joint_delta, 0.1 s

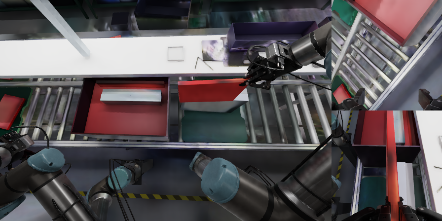R joints 58 -93 59 -44 -68 57, 421 -286 553, 2 42 -91, 100 -2 2, 13. L joints 127 -125 107 -99 -83 -88, 170 637 455, 29 37 -88, -73 -51 -45, 88. Camera 152 -4 1039, 29 6 -95, 2 -100 -5

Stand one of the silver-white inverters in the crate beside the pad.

R513498503494502514487 L499501500500501499500
